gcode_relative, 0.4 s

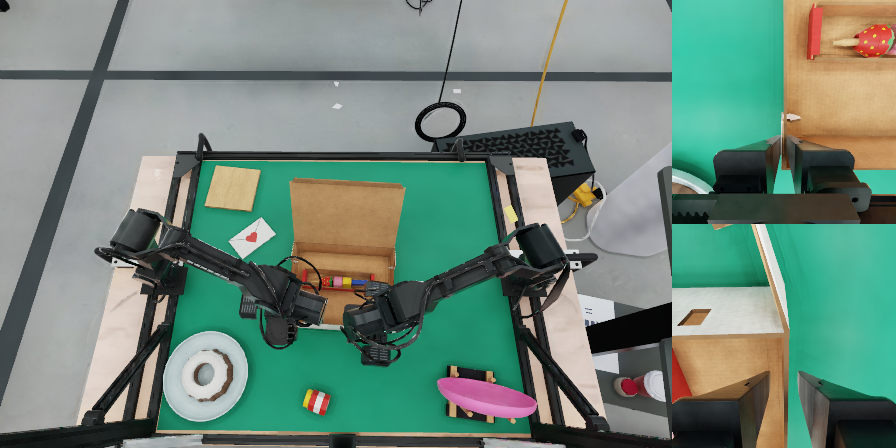R -132 -57 42, -3 26 -96, -100 6 5, 21. L -99 137 58, 0 0 -100, -6 -100 0, 5. Camera -284 9 1012, 40 1 -91, 1 -100 -1

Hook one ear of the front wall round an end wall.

T1 G91 G1 X-0.5 Y-0.8 Z27.6 A-0.1 B0.1 C0.0 S22.4
T2 G91 G1 X0.0 Y0.0 Z0.0 A0.0 B0.0 C0.0 S0.0
